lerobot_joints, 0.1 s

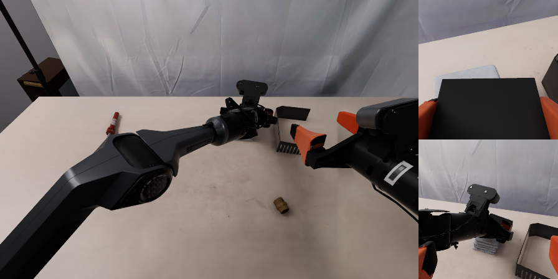R joints 15 47 -13 -10 -16 8, 266 -213 245, 93 29 -21, 30 -96 0, 99. L joints -50 153 -129 59 29 -71, 527 -146 75, 82 -27 -50, -31 -95 0, 82. Camera -15 -9 493, 71 -1 -71, -1 -100 0
{"right_j1.pos": 15.3, "right_j2.pos": 46.9, "right_j3.pos": -13.2, "right_j4.pos": -9.9, "right_j5.pos": -16.4, "right_j6.pos": 8.1, "right_grip.pos": 99, "left_j1.pos": -50.3, "left_j2.pos": 153.1, "left_j3.pos": -129.4, "left_j4.pos": 58.7, "left_j5.pos": 29.1, "left_j6.pos": -71.4, "left_grip.pos": 82}

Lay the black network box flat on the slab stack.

{"right_j1.pos": 15.3, "right_j2.pos": 46.9, "right_j3.pos": -13.2, "right_j4.pos": -9.9, "right_j5.pos": -16.4, "right_j6.pos": 8.1, "right_grip.pos": 100, "left_j1.pos": -50.3, "left_j2.pos": 153.3, "left_j3.pos": -129.0, "left_j4.pos": 58.8, "left_j5.pos": 28.8, "left_j6.pos": -71.6, "left_grip.pos": 40}
